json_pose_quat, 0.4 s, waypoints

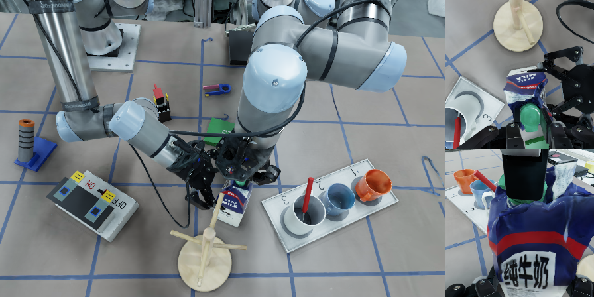R 614 75 94, 30 75 -59, 92 -38 -1, 75. L 617 93 207, 0 0 -100, -56 -83 0, 27. Camera 881 -1 772, -51 8 -86, 2 100 8
{"right": {"position": [0.614, 0.075, 0.094], "rotation": [0.253, -0.743, -0.495, -0.373], "gripper": 0.075}, "left": {"position": [0.617, 0.093, 0.207], "rotation": [0.000, -0.957, 0.292, 0.001], "gripper": 0.027}}

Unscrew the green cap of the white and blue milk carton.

{"right": {"position": [0.614, 0.074, 0.094], "rotation": [0.253, -0.744, -0.494, -0.372], "gripper": 0.035}, "left": {"position": [0.616, 0.093, 0.231], "rotation": [0.000, -0.958, 0.288, -0.001], "gripper": 0.000}}
